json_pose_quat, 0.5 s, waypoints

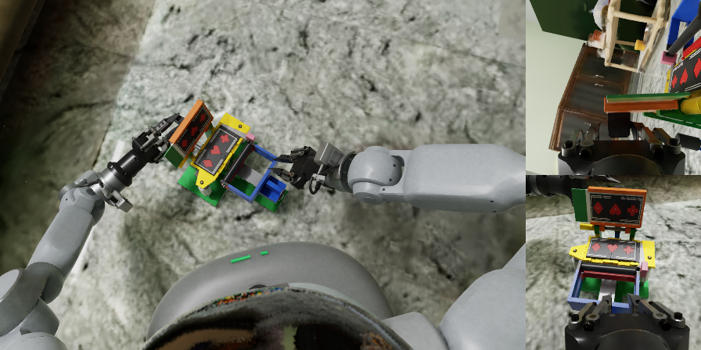R 388 -87 214, 39 54 -75, 81 -59 0, 22. L 533 110 226, 53 -85 7, -16 -18 -97, 40. Camera 115 -5 1261, 24 -5 -97, -20 -98 0
{"right": {"position": [0.388, -0.087, 0.214], "rotation": [0.161, -0.834, -0.424, -0.315], "gripper": 0.022}, "left": {"position": [0.533, 0.110, 0.226], "rotation": [0.116, -0.264, 0.629, -0.722], "gripper": 0.040}}

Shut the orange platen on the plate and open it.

{"left": {"position": [0.516, 0.136, 0.222], "rotation": [0.115, -0.265, 0.631, -0.720]}}
